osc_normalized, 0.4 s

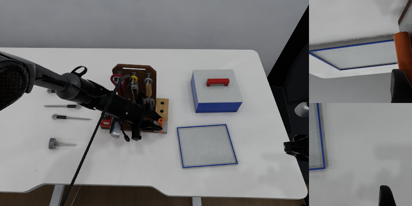R 206 -353 157, 33 0 -94, -1 -100 0, 36. L 315 -12 70, 0 -77 -64, 100 -5 5, 25. Camera 9 -10 634, 56 1 -83, 2 -100 0

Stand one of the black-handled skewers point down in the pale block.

[0.000, 0.000, 0.000, 0.000, 0.000, 0.000, 0.26, -0.122, 0.344, 0.177, 0.090, -0.090, 0.005, 0.51]
